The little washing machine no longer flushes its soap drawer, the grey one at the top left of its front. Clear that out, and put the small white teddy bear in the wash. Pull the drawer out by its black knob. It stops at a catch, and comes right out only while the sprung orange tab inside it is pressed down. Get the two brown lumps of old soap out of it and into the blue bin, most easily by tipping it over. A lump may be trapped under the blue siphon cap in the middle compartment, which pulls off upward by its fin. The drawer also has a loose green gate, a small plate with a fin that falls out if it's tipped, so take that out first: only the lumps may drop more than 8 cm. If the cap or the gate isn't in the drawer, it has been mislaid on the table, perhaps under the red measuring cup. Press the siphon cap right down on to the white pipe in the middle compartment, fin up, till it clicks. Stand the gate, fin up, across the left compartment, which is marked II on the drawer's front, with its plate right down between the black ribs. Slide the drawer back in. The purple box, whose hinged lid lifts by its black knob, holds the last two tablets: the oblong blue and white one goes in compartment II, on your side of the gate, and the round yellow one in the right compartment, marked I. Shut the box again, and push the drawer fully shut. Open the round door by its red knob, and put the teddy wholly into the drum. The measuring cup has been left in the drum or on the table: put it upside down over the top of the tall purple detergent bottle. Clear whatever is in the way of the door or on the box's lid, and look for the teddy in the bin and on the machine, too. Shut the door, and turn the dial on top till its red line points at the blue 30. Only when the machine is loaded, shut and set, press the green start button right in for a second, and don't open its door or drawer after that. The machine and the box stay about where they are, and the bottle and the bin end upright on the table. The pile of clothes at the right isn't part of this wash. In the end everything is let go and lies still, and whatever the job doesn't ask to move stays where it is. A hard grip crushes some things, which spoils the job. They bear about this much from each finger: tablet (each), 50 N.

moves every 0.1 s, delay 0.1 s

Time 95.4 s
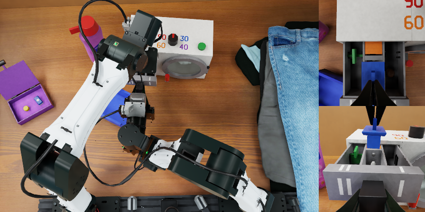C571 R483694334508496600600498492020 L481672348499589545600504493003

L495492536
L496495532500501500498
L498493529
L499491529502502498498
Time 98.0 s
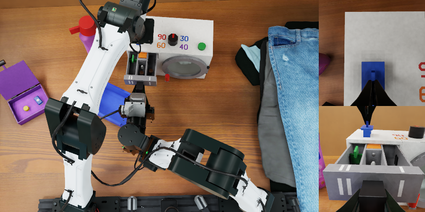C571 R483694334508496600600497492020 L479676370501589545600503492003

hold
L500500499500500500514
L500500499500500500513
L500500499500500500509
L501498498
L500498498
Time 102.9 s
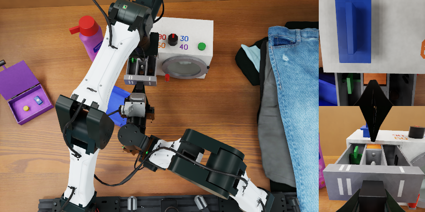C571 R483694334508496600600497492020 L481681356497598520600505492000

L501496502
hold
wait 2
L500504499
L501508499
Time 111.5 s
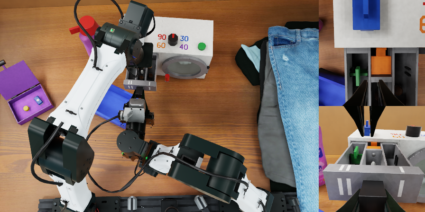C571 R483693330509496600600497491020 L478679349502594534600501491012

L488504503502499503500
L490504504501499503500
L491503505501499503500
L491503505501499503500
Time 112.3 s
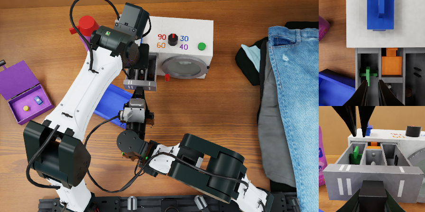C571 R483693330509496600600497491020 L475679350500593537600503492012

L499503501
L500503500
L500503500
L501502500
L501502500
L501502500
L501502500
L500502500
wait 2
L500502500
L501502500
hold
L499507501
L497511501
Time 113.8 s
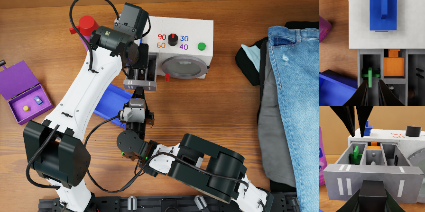C571 R483693330509496600600497491020 L475680350499593537600504492012

L497511500
L497510499
L499508500
L500507499
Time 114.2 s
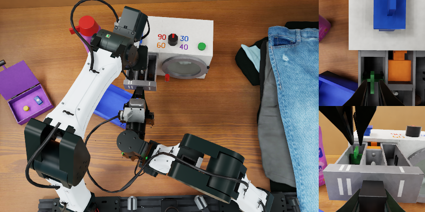C571 R483693330509496600600497491020 L474684350499593536600504493012

L500506499
L500506500
L500506499
L500503499
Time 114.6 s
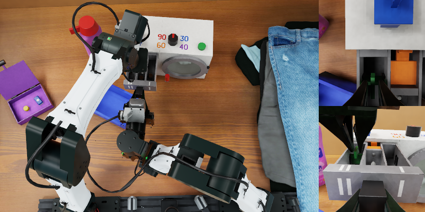C571 R483693330509496600600497491020 L474686350499593536600504493012

hold
hold
hold
hold
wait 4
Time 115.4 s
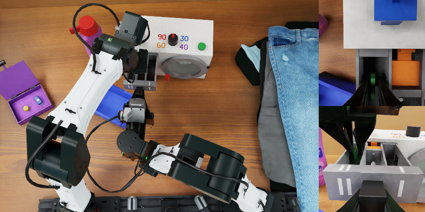C571 R483693330509496600600497491020 L474687350499593536600504492012

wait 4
L500498500500500500488
L500498500500500500488
hold
hold
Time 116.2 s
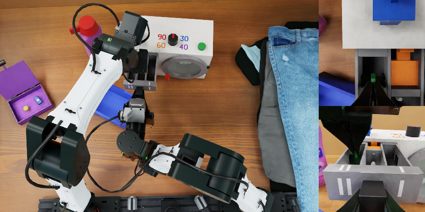C571 R483693330509496600600497491020 L474687350499593536600504492003

hold
hold
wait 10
L500497501
L500495501
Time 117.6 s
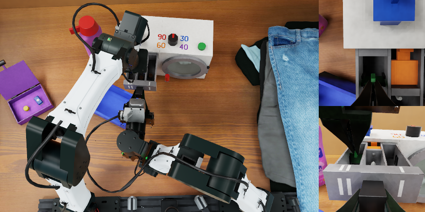C571 R483693330509496600600497491020 L474686350499593536600504492003

L500486501
L500480501
L500472501
L500467502
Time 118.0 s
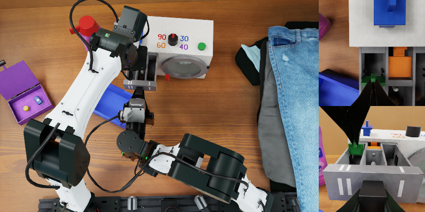C571 R483693330509496600600497491020 L474680349499594535600504492003

R500500497 L493469502
R500500494 L486475502
R499500488 L472489499
R499500482 L464494498
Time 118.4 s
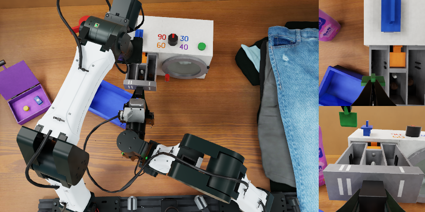C571 R483693330509496600600497491020 L469670349498593536600505493003

R499500479 L467496496501502499498
R498501474 L467500492501503498498
R499501471500499499490 L468504493501504498498
R500501470 L465507493499504498498
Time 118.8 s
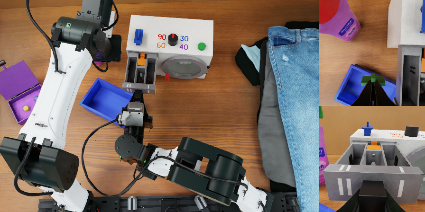C571 R482693326510495599599496490020 L454668348497593538600505496003

R502502476 L478507495499504498498
R505500484500496503490 L479506495500505498498
R508498488500494505490 L476506495500505498498
R508497488500493505490 L466506494500504498498
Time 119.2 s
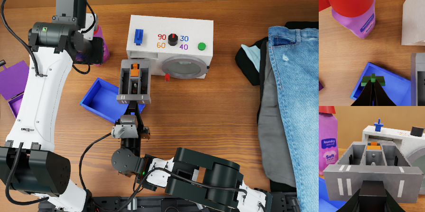C571 R480695319503496600599487497020 L443669347497593537600506495003

R505495491500494507490 L478505496500504498498
R502495492500491507490 L480506496501505497498
R501496493500488506490 L477506496501505497498
R501497493500485505490 L467506494501504497498
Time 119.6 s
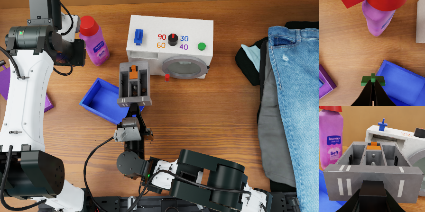C571 R479695316492497600598484507020 L430669346497593538600505495003

R501497494500489505490 L478505496501504498498
R501497496499487504490 L480506496501505498498
R501496498499485504490 L477506497501505497498
R501495498499484505490 L474506496501504497498
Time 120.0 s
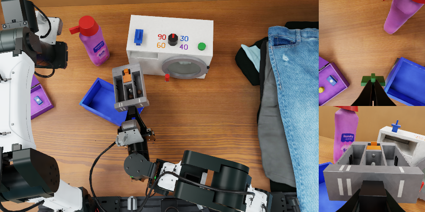C571 R478696315477498597595478522020 L419669344497592538600505495003

R502495504499482503490 L478506498501504497498
R502496507499480501490 L486507500500505497498
R502495509500477500490 L495507502500504497498
R500494509500475500490 L500507504500504497498
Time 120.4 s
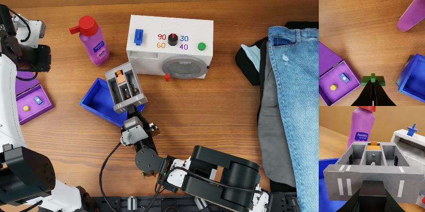C571 R478696319459501591587470539020 L412669343497592539600506494003

R498493508500473499490 L505507505500503496498
R496493506500472499490 L505507505500503496498
R495493504500471499490 L504507504500502496498
R495495502500471499490 L504507504499502497498
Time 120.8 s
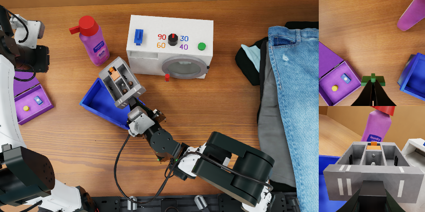C571 R478696324441504581574463556020 L412669343498592540600505493003

R495495500501472500490 L503507504499501497498
R495493498500474501490 L502506503
R495492496500478502490 L502502502
R494490497499479504490 L501500501
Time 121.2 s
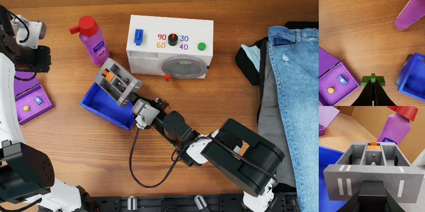C571 R478699327423509563554456572020 L413671344501592538600502492003

R494485500500480506490
R495485503500482506490
R495487502499485505490
R496492500498487504490
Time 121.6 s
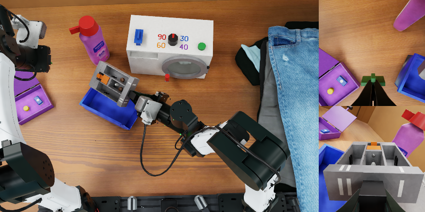C571 R477696329415507551543453577020 L413671344501592539600502492003

R497495499497491505490
R499495499496495505490
R500497500495498505490
R501498502494499505490
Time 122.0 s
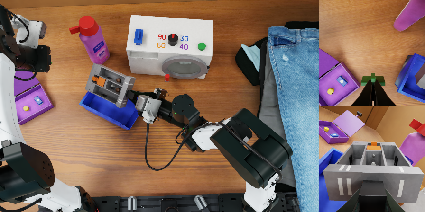C571 R476695328411507544536452580020 L413671344501592539600502492003

R502498503494500505490
R502498504494500505490
R502498503494501505490
R501499502494501504490
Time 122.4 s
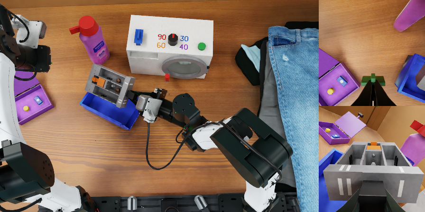C571 R476695328410506544537453580020 L413671344501592539600502492003

R500499501495501503490
R500500501497500502490
hold
hold
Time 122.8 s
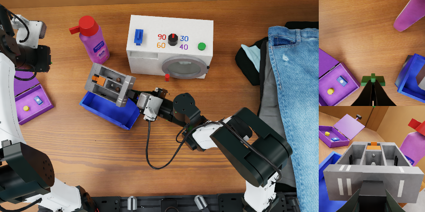C571 R476695329410505544538458582020 L413671344501592539600502492003

hold
hold
hold
R500499500514499493490
R500500500527498486490
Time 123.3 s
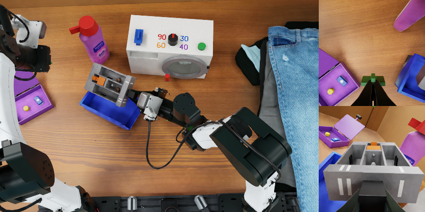C571 R476695329410505544538457582020 L413671344501592539600502492003

R500500500543497478490
R500500500553496473490
R500500500560496469490
R500501500563496467490
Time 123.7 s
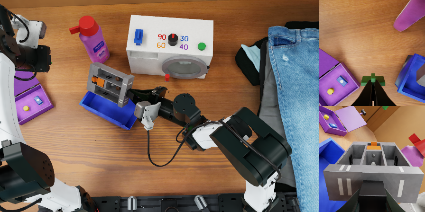C571 R477693330409506542517414549020 L413671344501592539600502492003

R500501500564496466490
R500501500565496466490
R500501500561496468490
R500501500556496470490
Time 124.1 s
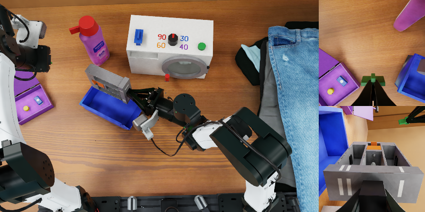C571 R477691331409509541490401498020 L413671344501592539600502492003

R500501500539497479490
R500501500524499487490
R500501500512499493490
R500501500507500496490
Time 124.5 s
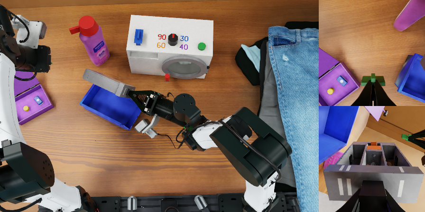C571 R477689331409510541475409468020 L413671344501592539600502492003

R500501500504500498490
R500501500503500498490
hold
hold
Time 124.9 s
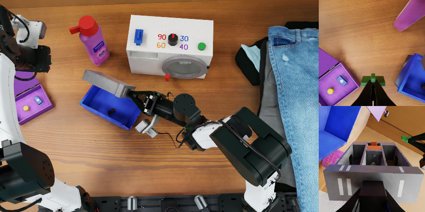C571 R477689331409511541473411464020 L413671344501592539600502492003

hold
hold
R500501500486501507490
R500501500472502514490
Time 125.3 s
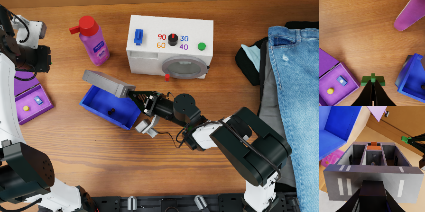C571 R477689331409511541474410465020 L413671344501592539600502492003

R500501500456504522490
R500501500446504528490
R500500500440505531490
R500500499437505533490
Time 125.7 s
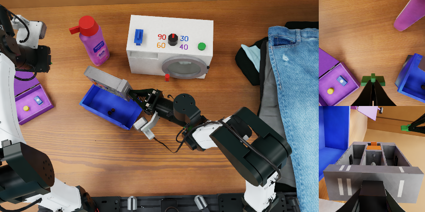C571 R477691331409508541495401509020 L413671344501592539600502492003

R500500499435505534490
R500500499434505534490
R500500499438505532490
R500500499443504530490
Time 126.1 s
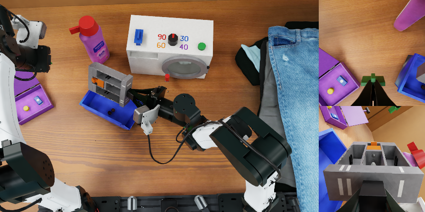C571 R476694330410505543528431567020 L413671344501592539600502492003

R500500497460505522490
R500500495474507514490
R502500491484512509490
R504501486488517507490
